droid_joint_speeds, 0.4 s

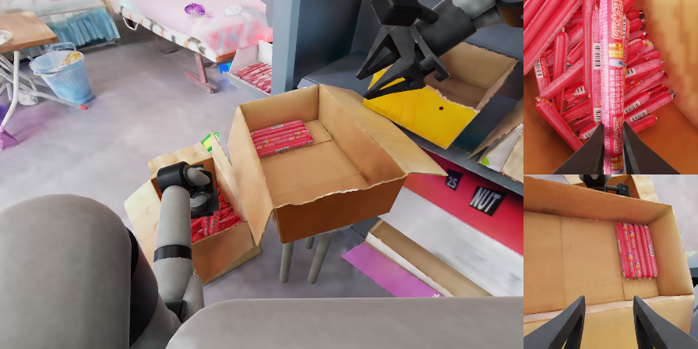R joints -66 82 -46 -128 35 13 -59, 454 -114 666, 19 60 -78, 93 13 33, 39. L joints 5 3 7 -106 21 83 15, 507 218 247, 32 -3 -95, 14 -99 8, 14. Torso joints 127. Base. Camera 64 58 864, 69 0 -72, -1 -100 0

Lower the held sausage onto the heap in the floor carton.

[0.00, 0.01, 0.00, 0.00, 0.00, 0.00, 0.00, 0.55, -0.15, -0.11, 0.00, 0.52, -0.28, -0.17, -0.13, 1.00, 0.000, 0.000, 0.000, -0.003]
